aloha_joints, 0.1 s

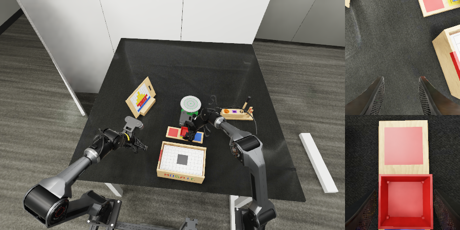R joints 30 129 -100 24 50 -69, 417 -28 38, 6 43 -90, 99 -13 0, 68. L joints -20 68 -46 1 43 -1, 266 208 189, 43 -20 -88, -41 -91 1, 39. Camera -137 33 999, 57 2 -82, 6 -100 2
[-0.353, 1.195, -0.808, 0.018, 0.751, -0.017, 0.36, 0.530, 2.256, -1.744, 0.418, 0.877, -1.206, 0.64]

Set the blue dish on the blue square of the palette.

[-0.353, 1.195, -0.808, 0.018, 0.751, -0.017, 0.37, 0.530, 2.256, -1.744, 0.416, 0.877, -1.206, 0.61]
